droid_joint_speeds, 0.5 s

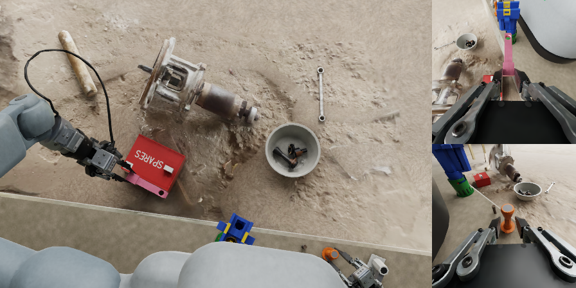R joints -96 36 -9 71 22 44 -9, 131 -275 154, 57 62 -54, 73 -68 -1, 34. L joints 11 -13 65 -89 -23 -30 57, 249 281 319, -23 -65 -73, -94 33 0, 24. Camera 100 44 1551, 21 3 -98, 14 -99 0

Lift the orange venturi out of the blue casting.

[-0.32, -0.03, 0.36, 0.06, -0.01, 0.08, -0.14, 0.64, 0.00, 0.00, 0.00, 0.00, 0.00, 0.00, 0.00, 1.00]
